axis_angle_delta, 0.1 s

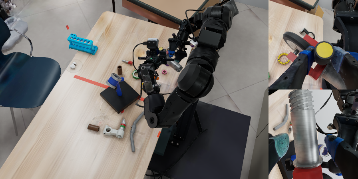R 135 -113 221, 1 99 -14, 38 13 92, 49. L 194 -121 250, -4 -94 -34, -95 -7 30, 22. Camera -20 739 1240, 21 -52 -83, -93 -38 0

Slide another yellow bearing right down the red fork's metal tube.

right position: 0.0 -1.3 0.0; rotation: -0.85 0.34 -0.41 0.6; gripper: 5.0
left gripper: 0.0
